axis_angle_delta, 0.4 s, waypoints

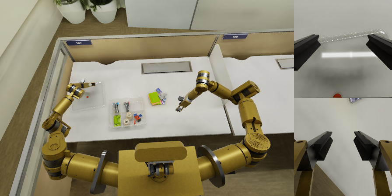R 404 -219 160, 15 14 -98, 82 -57 4, 43. L 733 533 35, 59 -2 -81, -1 -100 2, 87. Camera -86 43 1266, 46 -2 -89, -5 -100 -1

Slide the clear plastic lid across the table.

right position: 0.0 0.0 0.0; rotation: -0.70 -0.33 -0.63 0.1; gripper: 4.5
left position: 1.7 0.9 -0.2; rotation: 0.08 -1.00 -0.03 5.0; gripper: 8.6
